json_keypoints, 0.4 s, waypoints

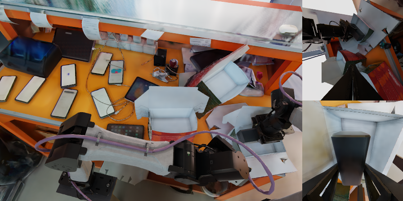R 310 -310 97, 14 0 -99, -93 -35 -13, 53. L 164 -137 245, 70 -48 -53, -43 32 -85, 0. Camera -97 37 812, 54 12 -83, 22 -97 0
{"right": {"points": [293.8, -310.0, 216.3, 344.3, -297.0, 102.2, 276.5, -322.7, 92.7]}, "left": {"points": [80.1, -79.4, 309.0, 159.5, -133.6, 236.6, 168.1, -140.0, 253.5]}}

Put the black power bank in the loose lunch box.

{"right": {"points": [289.0, -315.4, 198.8, 313.1, -308.5, 80.3, 282.8, -319.8, 77.9]}, "left": {"points": [80.2, -79.5, 310.0, 159.5, -133.8, 237.5, 168.1, -140.2, 254.4]}}
